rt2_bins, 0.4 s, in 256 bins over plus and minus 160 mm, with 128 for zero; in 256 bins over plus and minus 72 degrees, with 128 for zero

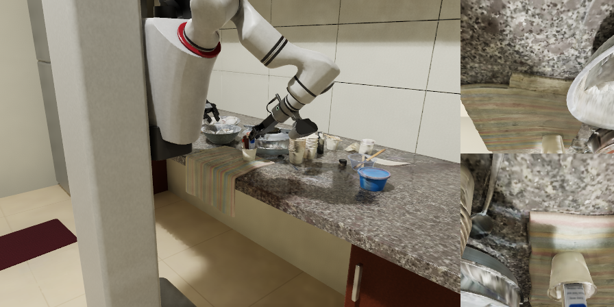R 324 -16 96, 0 76 -65, -100 0 -1, 21. L 322 216 121, 1 -80 -60, 100 1 0, 32. Camera -488 -842 404, 62 73 -31, 76 -65 0

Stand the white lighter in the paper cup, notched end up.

0 128 128 115 129 128 129 215 128 128 128 128 128 128 122
